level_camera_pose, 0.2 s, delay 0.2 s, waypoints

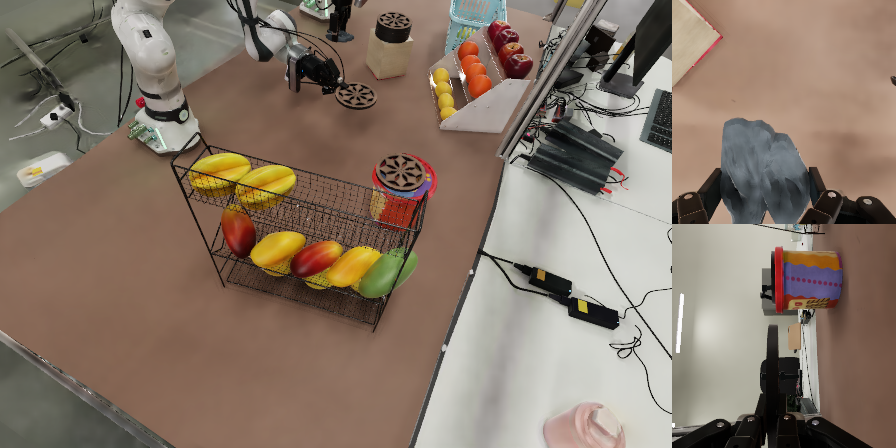R 72 710 1057, 74 4 -68, -3 100 2, 10. L 55 690 1348, -1 100 -3, -39 -3 -92, 75. Camera 871, 5 81 58, 100 -6 0
R518677514574504432497600502010 L514673587499600497461497408075

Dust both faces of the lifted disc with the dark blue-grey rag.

R510679530581500441500600500000 L518673577500600500465500406035
